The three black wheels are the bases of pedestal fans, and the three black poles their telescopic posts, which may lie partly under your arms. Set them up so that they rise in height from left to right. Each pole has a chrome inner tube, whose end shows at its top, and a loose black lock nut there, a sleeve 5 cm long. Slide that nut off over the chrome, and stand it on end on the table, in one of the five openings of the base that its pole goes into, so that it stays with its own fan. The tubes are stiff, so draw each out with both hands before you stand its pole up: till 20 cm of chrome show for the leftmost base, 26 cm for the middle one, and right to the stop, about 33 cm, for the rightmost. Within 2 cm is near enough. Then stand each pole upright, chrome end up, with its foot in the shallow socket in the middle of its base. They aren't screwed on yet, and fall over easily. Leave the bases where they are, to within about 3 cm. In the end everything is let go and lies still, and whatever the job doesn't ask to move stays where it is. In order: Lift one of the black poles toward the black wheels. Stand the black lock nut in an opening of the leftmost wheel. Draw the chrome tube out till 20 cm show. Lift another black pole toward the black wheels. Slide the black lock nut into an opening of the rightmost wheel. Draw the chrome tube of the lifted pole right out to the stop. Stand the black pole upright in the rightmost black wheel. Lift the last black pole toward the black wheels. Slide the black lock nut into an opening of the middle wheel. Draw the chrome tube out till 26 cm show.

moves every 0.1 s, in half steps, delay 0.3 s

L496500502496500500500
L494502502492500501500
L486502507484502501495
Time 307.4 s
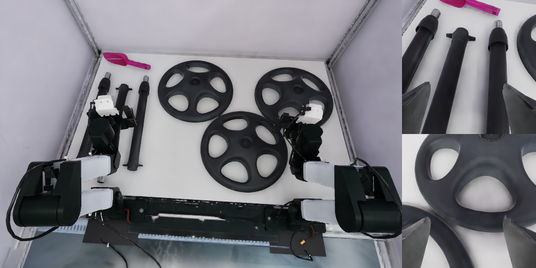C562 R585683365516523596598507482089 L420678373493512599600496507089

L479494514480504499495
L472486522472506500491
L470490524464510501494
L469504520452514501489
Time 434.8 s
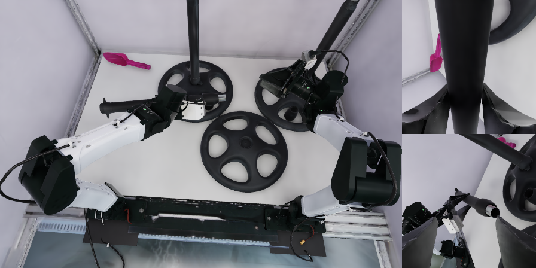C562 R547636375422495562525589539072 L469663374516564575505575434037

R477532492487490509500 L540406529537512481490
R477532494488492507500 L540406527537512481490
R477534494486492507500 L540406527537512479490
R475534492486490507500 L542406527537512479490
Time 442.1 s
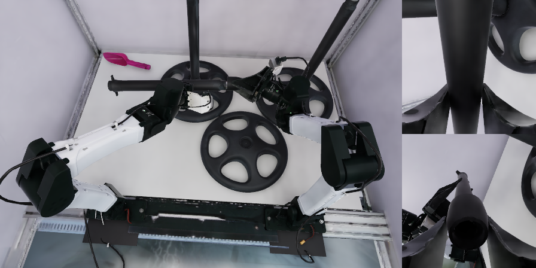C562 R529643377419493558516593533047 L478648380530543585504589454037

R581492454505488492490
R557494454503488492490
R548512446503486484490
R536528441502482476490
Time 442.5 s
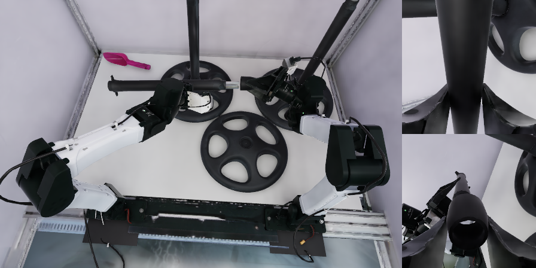C562 R541642376419494558517593533047 L478648380530543585504589454037

R529544430503480464490
R525554426505480456490
R516558423504478452490
R510556423504476450490
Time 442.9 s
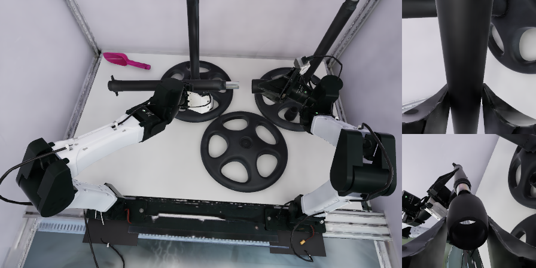C562 R548643371416500555524590537047 L478648380531543585504589454037

R512560419504476450490
R514564413502476448490
R513564409502478448490
R515556409502478448490
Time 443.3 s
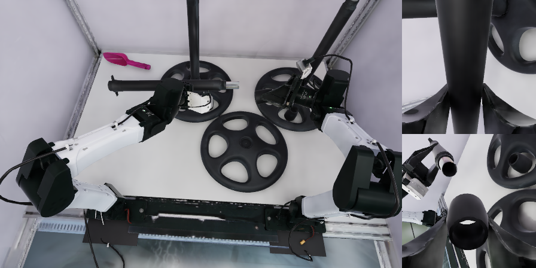C562 R550649364415518549542579544047 L478648380531543585504589454037

R513550409504478448490
R514544413506478447490
R512540417506480447490
R510538419506478449490
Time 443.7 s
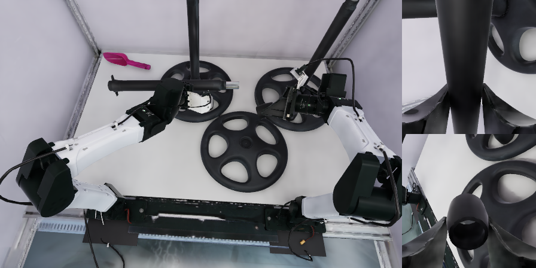C562 R552657354418540542557565550047 L478648380531543585504589454037

R510542421506480449490
R512548423504480450490
R514558421502482450490
R514564421500482450490
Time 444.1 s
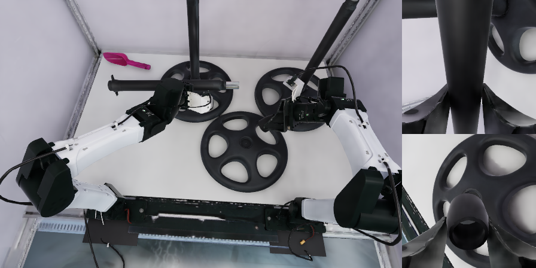C562 R554662345428558538567544560047 L478648380531543585504589454037

R517566425500484450490
R517562433501488454490
R516554447499490464490
R517548455498494470490
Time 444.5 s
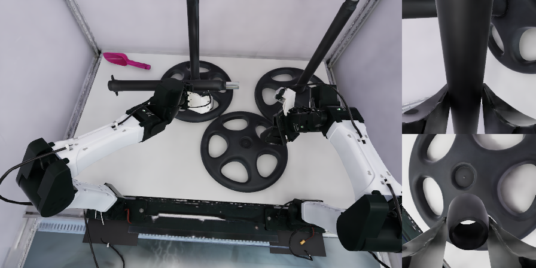C562 R555669336441573535569523568047 L478648380531543585504589454037

R513544463498496476490
R509540465499496480490
R508534469499496484490
R507524479499498490490
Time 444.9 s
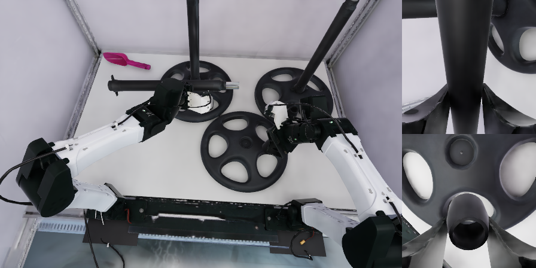C562 R557675330454582534568509572047 L478648380531543585504589454037

R505524482499498490490
R503526482499498490490
R500528478499496490490
R501526482499498492490
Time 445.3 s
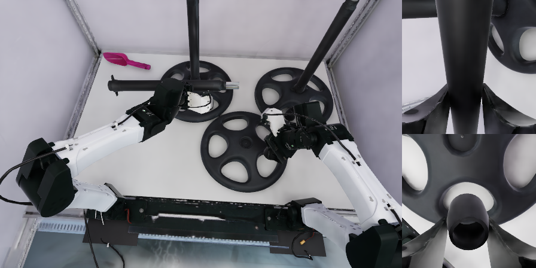C562 R558678327460585534568503573047 L478648380531543585504589454037

R501522486
R499516490
R499514492
R497512490
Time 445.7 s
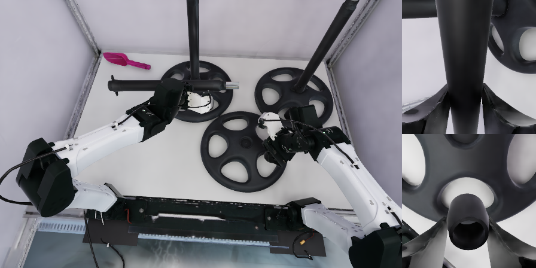C562 R559680325464587533566499575047 L478648380531543585504589454037

R495512490
R495510490
R496506494
R496502498
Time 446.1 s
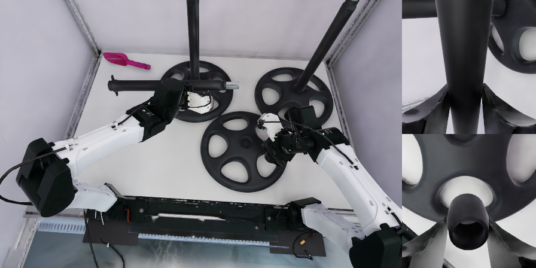C562 R559681325465587533566498575047 L478648380531543585504589454037

hold
hold
hold
hold
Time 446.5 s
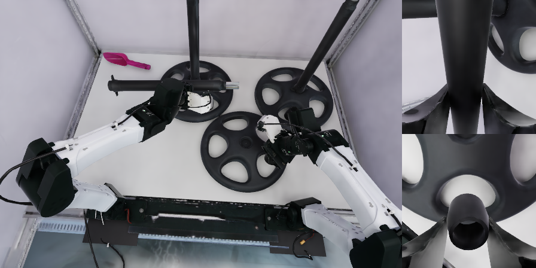C562 R559681324465587533566498575047 L478648380531543585503589454037

hold
hold
hold
hold
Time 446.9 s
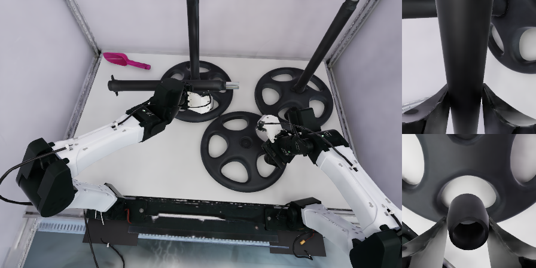C562 R559681324464587533566499575047 L478648380531543585504589454037

hold
R502514500
R502526500
R502548502
R500554506
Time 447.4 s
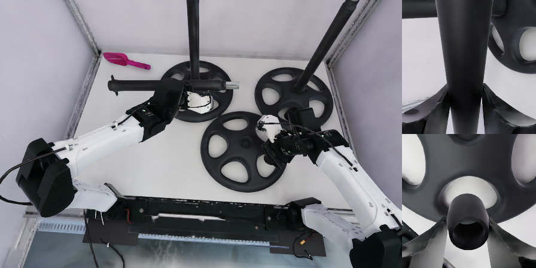C562 R558682324464587533566499575047 L478648380531543585504589454037

R499552510
R499542514
R499532516506500502490
R499524516506500502490
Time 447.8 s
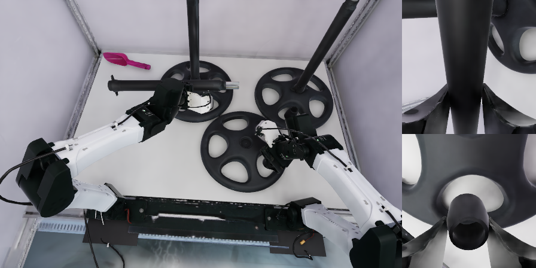C562 R559690322464588531566501575047 L478648380531543585504589454037

R499522514
R499520512
R499518510
R499518508
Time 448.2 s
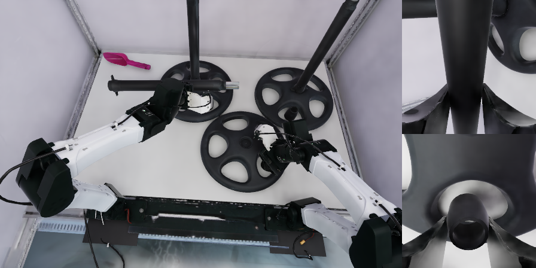C562 R558695323463587532566500575047 L478648380531543585504589454037

R501518508
R501514508
R500510506
R500504506
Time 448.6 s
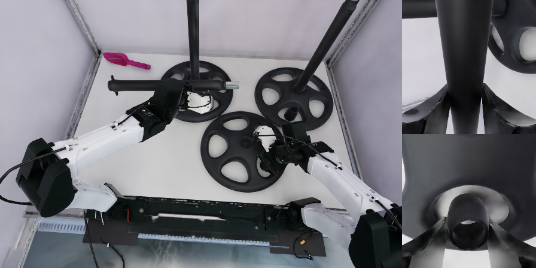C562 R558698323463587532566500575047 L478648380531543585504589454037

R500502506
R502502504
hold
hold
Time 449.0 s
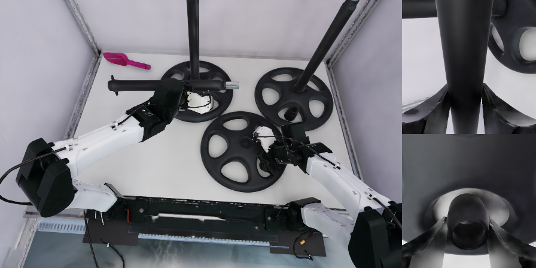C562 R558699324463587533566500575047 L478648380531543585504589454037

hold
hold
hold
R500500500500500500514
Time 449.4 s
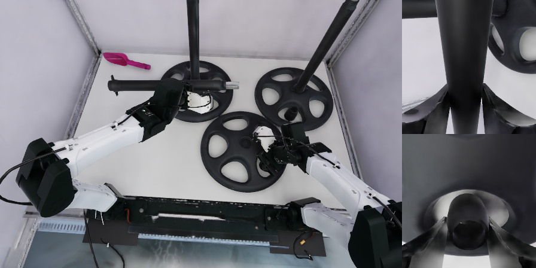C562 R558699324463587533566500575047 L478648380531543585504589454037

R500500500500500500511
R500500500500500500510
hold
hold
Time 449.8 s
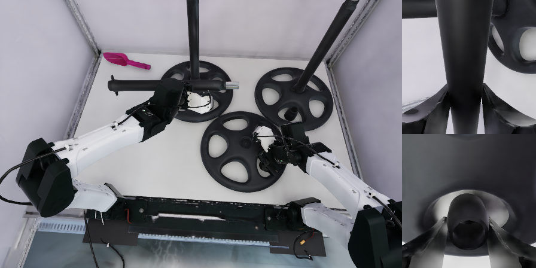C562 R558699324463587533566500575057 L478648380531543585504589454037

hold
R500490500
R500480500
R500456500
R498432502
R495408508502506506500
R492400507503510510500
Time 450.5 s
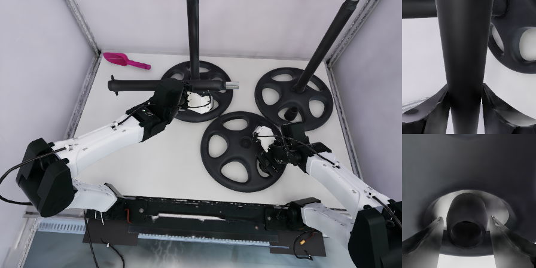C562 R558699323463587532566500575057 L478648380531543585504589454037

R488412501497518516500
R486424501495526520500
R482440505494534527500
R477450512496540532500
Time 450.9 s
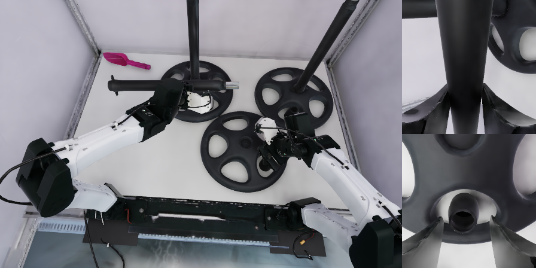C562 R557685327461584537568499574057 L478648380531543585504589454037

R473452520499544538500
R470450530503546540500
R469448538505546542500
R467448543507546542500
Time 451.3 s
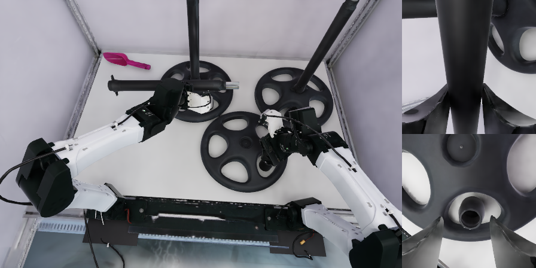C562 R554679328457580541578510562057 L478648380531543585504589454037

R467452543507548542500
R467454541507548542500
R469456540507548542500
R469454542507548542500
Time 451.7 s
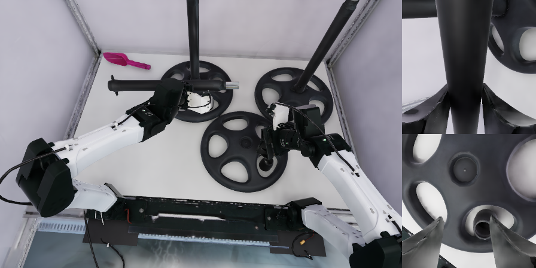C562 R550673333453572552586524545057 L478648380531543585504589454037

R473452546509550539500
R475452548509550539500
R475450548511552539500
R478450550511552539500
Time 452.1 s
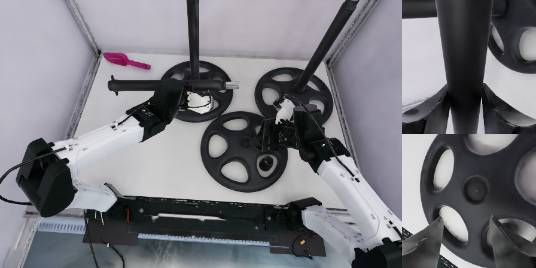C562 R545669338452563561587540527057 L478648380531543585504589454037

R478448550511554539500
R480446552513556541500
R482444551513556541500
R486446551513556541500
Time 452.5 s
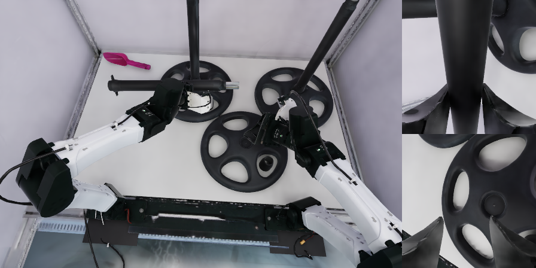C562 R540665342455555571583554511057 L478648380531543585504589454037

R488444553513558541500
R488446555513558541500
R490450553511558541500
R492448553511560543500
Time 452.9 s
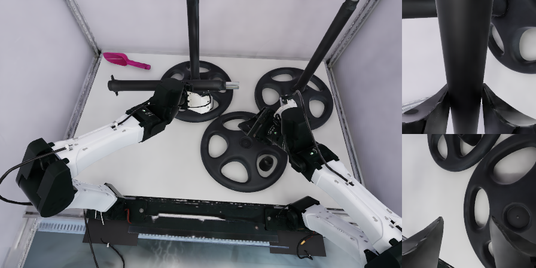C562 R536660347462546581574568496057 L478648380531543585504589454037

R494442553513560543500
R494436553513560545500
R494428553515560545500
R494418555517562547500
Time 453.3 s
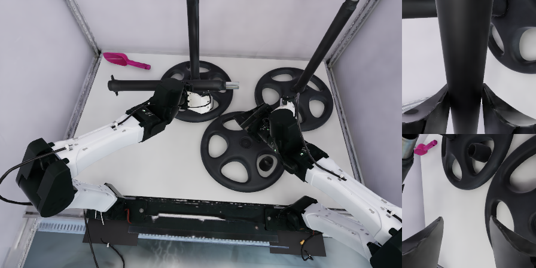C562 R532658352473541587560578482057 L478648380531543585504589454037

R492414553519562547500
R494418551519560547500
R499426546517558543500
R505430540517554539500
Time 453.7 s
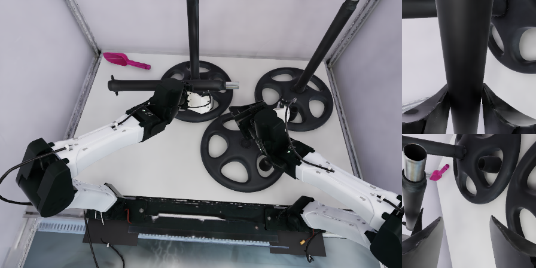C562 R528654357487537592541586471057 L478648380531543585504589454037

R508436533514546533500
R510444525514540527500
R515458517509532519500
R517470511507524512500
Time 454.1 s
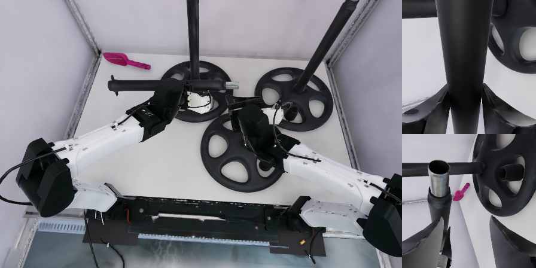C562 R525648362499532595520593469057 L478648380531543585504589454037

R518476505506518506500
R516478503506514502500
R514480503506512500500
R512480503504510500500
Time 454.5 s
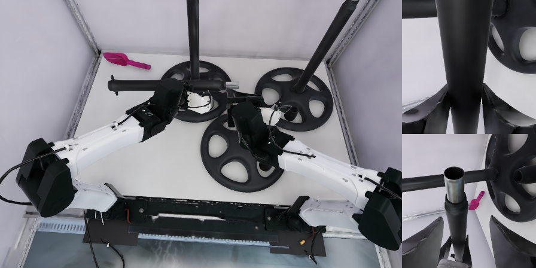C562 R525645364505530595510595470057 L478648380531543585504589454037

R510482503504510500500
R508484501504506500500
R506494500
hold
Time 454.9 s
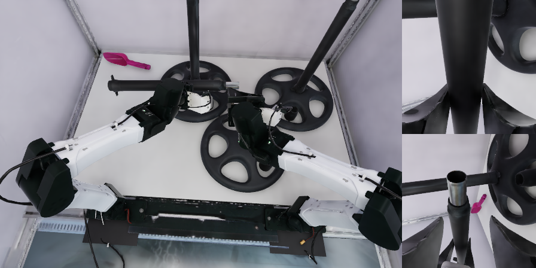C562 R526643364508529595508595471057 L478648380531543585504589454037

hold
hold
hold
R499504510
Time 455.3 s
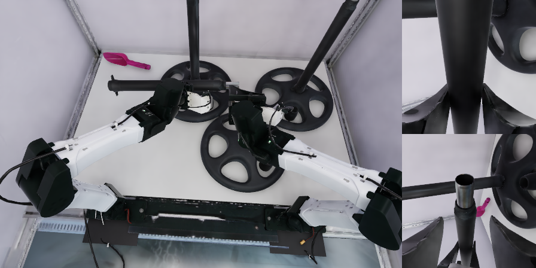C562 R527642364510527596508596472057 L478648380531543585504589454037

R500508524
R501510542
R498512552
R496504556
R492492549504494504500
R489484535504494506500
R488484529504494506500
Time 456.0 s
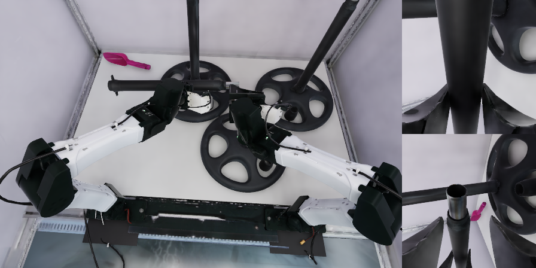C562 R528647369513530595510595469057 L478648380531543585504589454037

R490486529504494504500
R492490531504494504500
R494494531504496502500
R494492531504494504500
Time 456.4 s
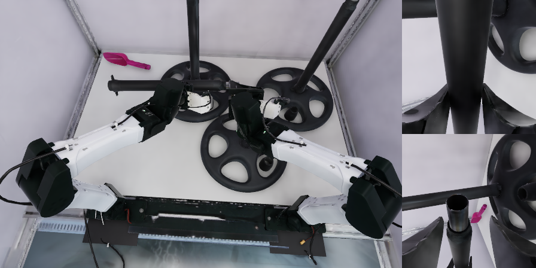C562 R528646373512530595509595469057 L478648380531543585504589454037

R492490531504494504500
R494488527504494504500
R491486521506496504500
R491484515506496504500
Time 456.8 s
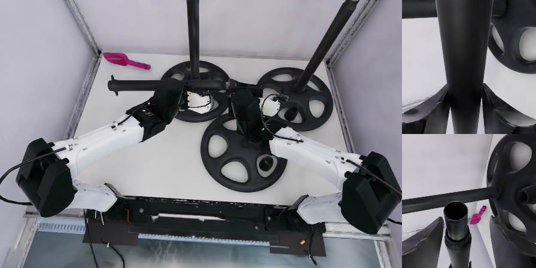C562 R528648376512530595509594469057 L478648380531543585504589454037

R491486513506496504500
R493486513504496504500
R493488513504496504500
R495488510
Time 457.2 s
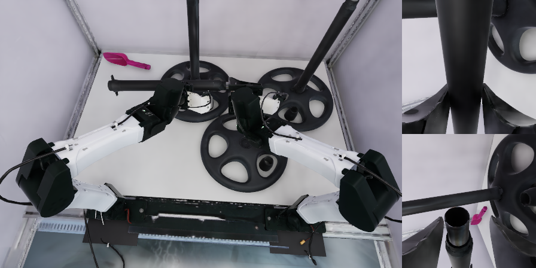C562 R528648377511530595509595469057 L478648380531543585504589454037

R497492508
R498494504
hold
hold
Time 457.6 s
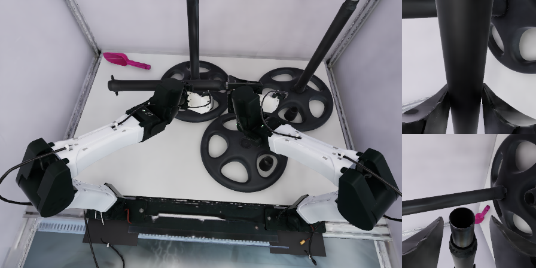C562 R527646378510529595508595471057 L478648380531543585504589454037

hold
hold
R502502500500500498460
R502502500500500498460
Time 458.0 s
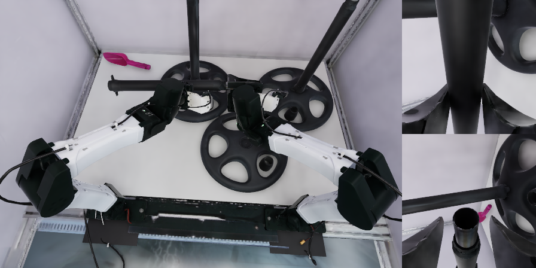C562 R527646378509528596508595471057 L478648380531543585504589454037

R502502500500500500460
R502504498498500498476
R502504498498500498476
R502504498498500498476
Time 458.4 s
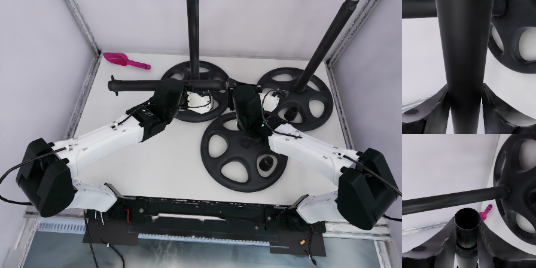C562 R527645379509528596508596472024 L478648380531543585504589454037

R512502497 L492500501
R524502496 L484500501
R554500494 L466502502
R582498492 L448504502
R581500490500504496490 L448506504
R598500491500508494490 L430508507500494506490
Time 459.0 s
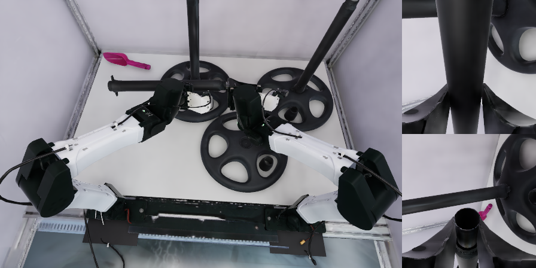C562 R527645379507528596507596471024 L478648379532543585504589454037

R602502491500510494490 L424510510501492508490
R594506491500510494490 L426512509499492508490
R595502489500510494490 L425510512501492508490
R587502490500510494490 L429508511501492508490
